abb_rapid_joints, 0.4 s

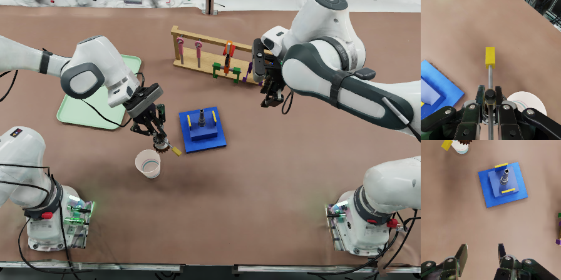R joints 10 -35 35 -140 31 116 -59, 254 -164 342, -1 20 -98, 100 0 -1, 43. L joints 64 54 -102 -157 22 142 67, 185 158 211, -43 -49 -76, -78 63 3, 12. Camera -262 6 1100, 44 -1 -90, 1 -100 2
T_ROB_R: MoveAbsJ [10.0,-34.8,34.6,-139.6,30.8,115.7,-59.5], vmax, fine, tool0;
T_ROB_R: g_MoveTo 42.8;
T_ROB_L: MoveAbsJ [63.7,54.0,-101.6,-157.4,22.0,142.0,66.7], vmax, fine, tool0;
T_ROB_L: g_MoveTo 12.0;

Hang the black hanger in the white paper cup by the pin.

T_ROB_R: MoveAbsJ [12.3,-39.3,31.6,-142.6,33.0,114.6,-62.5], vmax, fine, tool0;
T_ROB_R: g_MoveTo 43.4;
T_ROB_L: MoveAbsJ [68.4,64.4,-100.7,-158.3,24.0,124.2,82.6], vmax, fine, tool0;
T_ROB_L: g_MoveTo 0.4;
